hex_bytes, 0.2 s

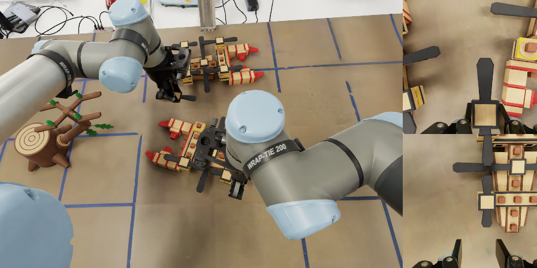R 53 610 160, 1 100 0, 32 0 95, 42. L -125 671 439, 18 98 -4, -19 -1 -98, 31. Camera 786, -6 91 41, 100 7 0

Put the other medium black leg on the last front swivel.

8078028028057FA8008619699068447EC808882FF3
